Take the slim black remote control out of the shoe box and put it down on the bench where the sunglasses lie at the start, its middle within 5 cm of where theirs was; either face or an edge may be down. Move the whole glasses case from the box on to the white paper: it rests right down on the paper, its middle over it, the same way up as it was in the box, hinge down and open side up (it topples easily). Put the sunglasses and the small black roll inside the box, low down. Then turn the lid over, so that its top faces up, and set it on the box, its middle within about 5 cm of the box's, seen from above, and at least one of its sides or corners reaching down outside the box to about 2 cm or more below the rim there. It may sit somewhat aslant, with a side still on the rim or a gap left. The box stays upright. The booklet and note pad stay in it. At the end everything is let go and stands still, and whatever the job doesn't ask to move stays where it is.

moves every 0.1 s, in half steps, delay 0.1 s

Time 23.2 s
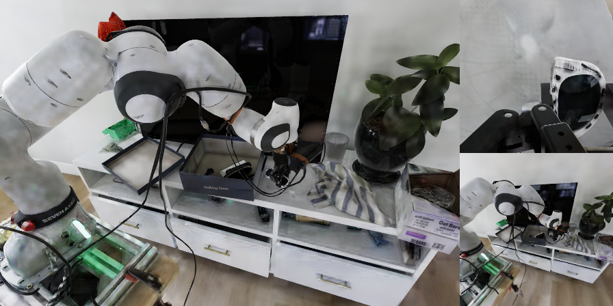C535 R540660430505600506425508434042e454530373

R412374535498574504490
R375422552498582506490
R353462563496586505490
R350488566497590503490
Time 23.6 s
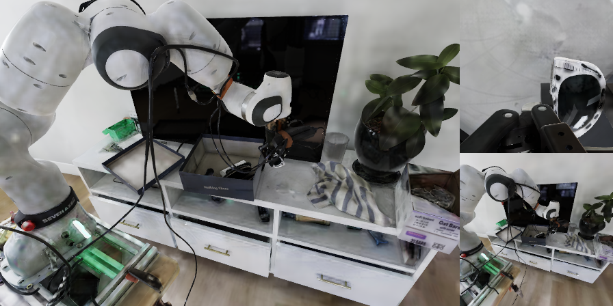C535 R532640439504600506406506467042e447513377

R356498566498592499490
R363502565501592498490
R370500563502592496490
R372504564502592496490
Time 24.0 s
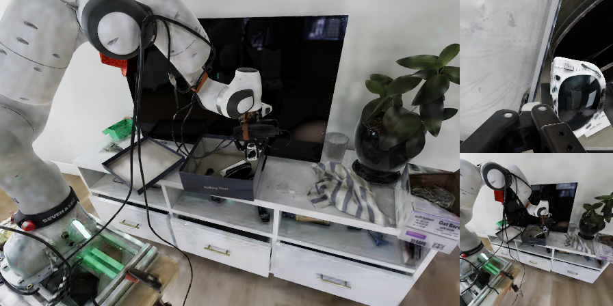C535 R510642453503600503401502510042e438505388

R374506565502594496490
R375512567502594496490
R376516570502592494490
R383520569502588494490
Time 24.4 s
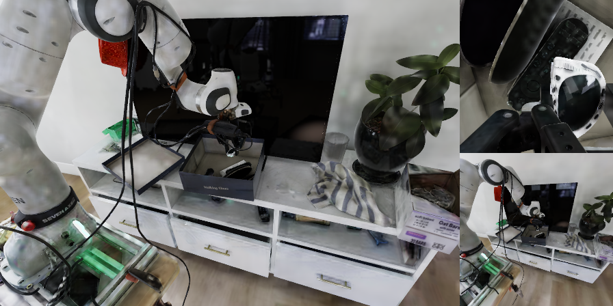C535 R490645465503600502415502553042e430502400

R388524566504586495490
R417542550504568495490
R442560535504552495490
R477582519502534496490
